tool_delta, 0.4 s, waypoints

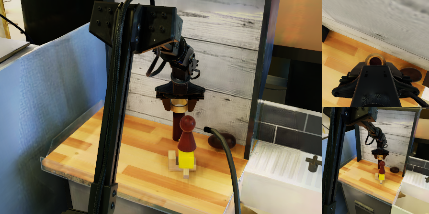R 40 468 767, 1 91 42, 100 0 -4, 39. Camera 565, 0 53 85, 100 0 0

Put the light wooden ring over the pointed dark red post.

R490501518500499500494
